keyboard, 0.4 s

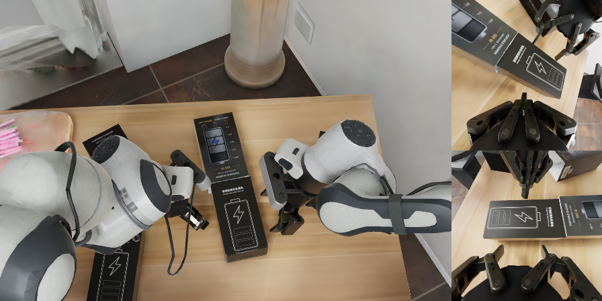R 100 1234 469, -43 90 -10, -20 1 98, 87. L -53 1230 441, 49 86 -11, 55 -41 -72, 0. Camera 1274, 0 89 46, 100 0 0

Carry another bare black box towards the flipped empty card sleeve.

R> a12 f6 w3 k1 e1 j1 L> d11 f5 w7
